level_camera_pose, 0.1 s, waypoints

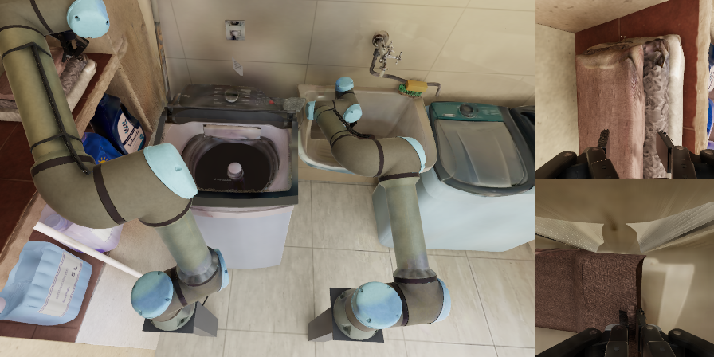R 409 1136 983, 21 98 -2, -98 21 4, 9. L -570 506 707, -60 80 4, 79 60 -6, 50. Camera 1059, 2 85 52, 100 -2 0
R602784496521598498402521504009 L357627427440580504579560494050

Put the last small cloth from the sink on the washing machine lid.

R602783496521598499402521504000 L357627427440580504580560494050
